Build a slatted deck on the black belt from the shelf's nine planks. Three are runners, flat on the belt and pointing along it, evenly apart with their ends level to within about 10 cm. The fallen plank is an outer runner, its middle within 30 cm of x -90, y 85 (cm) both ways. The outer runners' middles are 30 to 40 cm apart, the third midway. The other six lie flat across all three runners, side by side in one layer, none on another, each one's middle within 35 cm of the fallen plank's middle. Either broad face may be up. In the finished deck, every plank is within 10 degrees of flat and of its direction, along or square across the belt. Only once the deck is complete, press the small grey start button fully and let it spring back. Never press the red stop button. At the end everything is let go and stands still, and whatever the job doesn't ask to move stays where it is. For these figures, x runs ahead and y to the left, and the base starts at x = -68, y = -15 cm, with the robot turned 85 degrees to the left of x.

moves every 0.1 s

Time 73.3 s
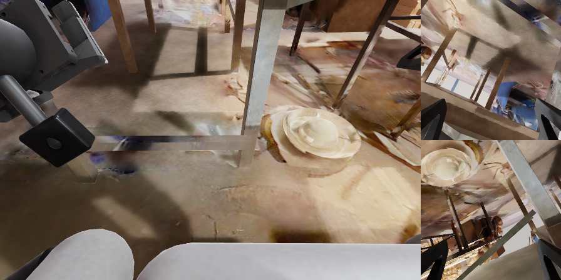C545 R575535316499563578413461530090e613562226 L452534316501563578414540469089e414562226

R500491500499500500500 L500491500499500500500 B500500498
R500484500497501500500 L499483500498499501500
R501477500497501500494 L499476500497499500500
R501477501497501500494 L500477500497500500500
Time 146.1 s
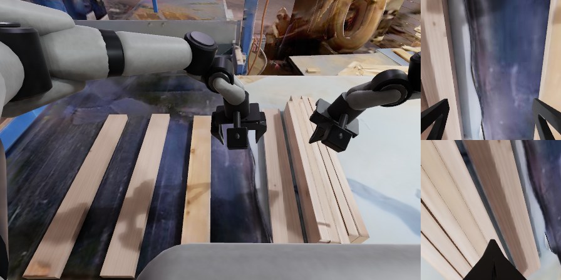C545 R567595341472596510416471545000e612513264 L521597342516599498402516509084e447519296

R524499498502502498500 L523501501
R529499498502502498500 L528500503500501500500
R534499497502503497500 L538499502
R525499498501503498500 L525499499
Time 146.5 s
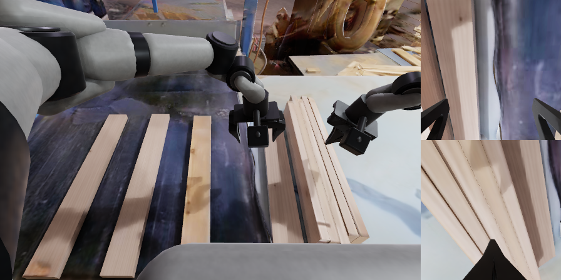C545 R578595340475596513416472547000e613512260 L532596343517599498402517511084e454522300

R522499498502502499500 L521504500
R524499498502502498500 L521507502500500500500
R526499498502502498500 L524508502
R523498499502502498500 L521506500
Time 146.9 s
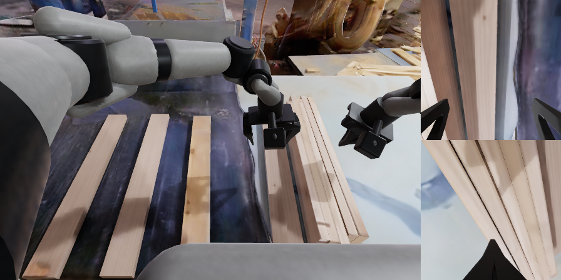C545 R586596339478596516417473548000e613511258 L541598343518598497402518511084e459525302

R513499498 L511504502
R509498499 L504507501
R507497500 L501510502
R509497500501501499500 L501512502
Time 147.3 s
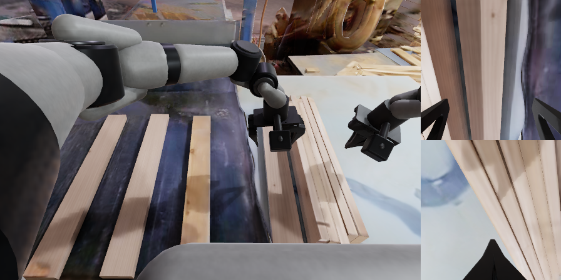C545 R590597339478596516417473549000e614511257 L544600344518598498402518511084e462527303

R507496501 L501511501
R506496501 L501509500
R505497501 L502508500
R507497501 L501509500
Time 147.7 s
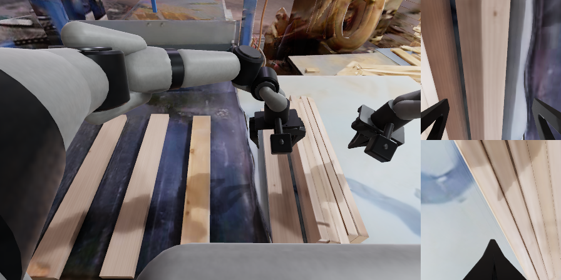C545 R592597339479596517417473549000e614511257 L545603344518598498402518511084e463528304

R506497501501501499500 L500509500
R504496501 L499507500
R501496501 L499504501
R501496502 L498503501
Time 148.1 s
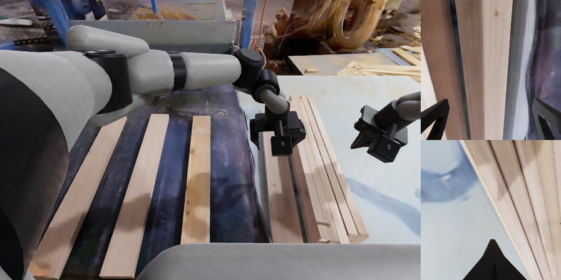C545 R593597338480596517417474550000e614511256 L545604344518598498402518510084e464529304

R501496503 L498503500
R501496503 L498503500
R500497501 L498503500
R500497501 L498501501
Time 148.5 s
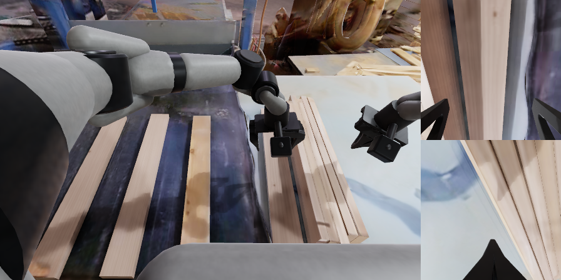C545 R593597338480596517418474550000e614511256 L545605344517598498402517510084e464529304

hold
hold
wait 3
L503510498
L507521495
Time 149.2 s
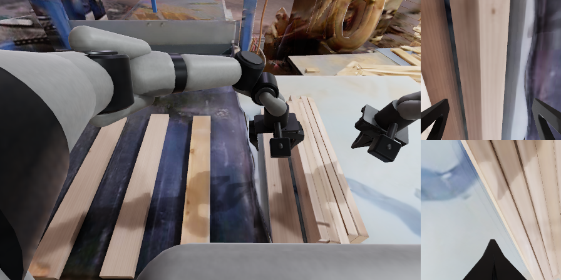C545 R593597339480596517418474550000e614511256 L545607344517599499402517511084e465530304

L509529493
L510529494
L509526497
L508524497
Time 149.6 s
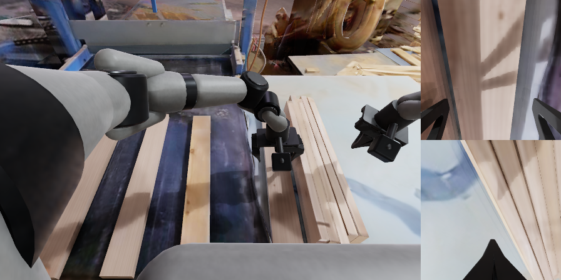C545 R593597339480596517418474550000e614511256 L548618343516599499402517511084e468536305

L505518497
L503513498
L502506499
L502503498
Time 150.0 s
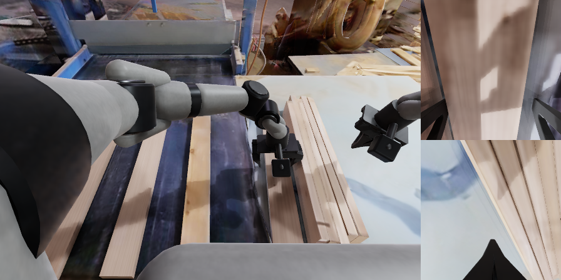C545 R593597339480596518418474550000e614511256 L549622343517599498402517510084e470539305

L501501498499501499460
L501501499499501499460
L499501499500500500460
L499501499500500500460
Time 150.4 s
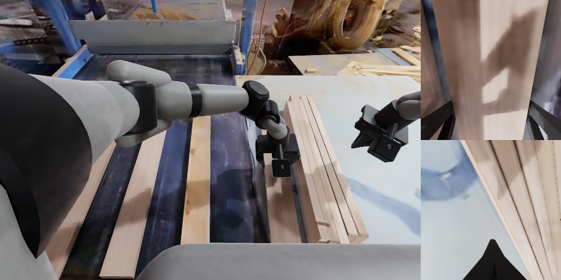C545 R593597339480596518418474550000e614511256 L549622342517598498402517511067e470539305

L499501499500500500460
L499501500500500500460
L496488499
L493476500
